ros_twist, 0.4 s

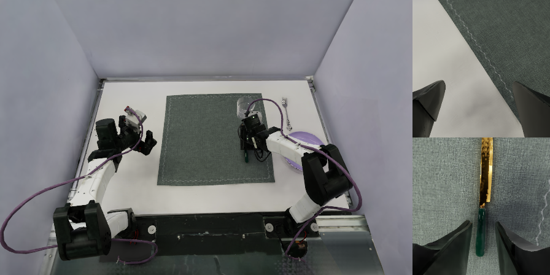R 341 -171 48, 54 4 -84, 3 -100 -3, 30. L 328 255 144, 73 -49 -48, -56 -83 1, 91. Camera -156 27 953, 51 -2 -86, -2 -100 1

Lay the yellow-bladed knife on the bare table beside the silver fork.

right_twist: {linear: {x: 0.005, y: 0.004, z: -0.028}, angular: {x: -0.04, y: 0.07, z: -0.03}}
right_gripper: {position: 0.030}
left_twist: {linear: {x: 0.000, y: 0.000, z: 0.000}, angular: {x: 0.00, y: 0.00, z: 0.00}}
left_gripper: {position: 0.091}
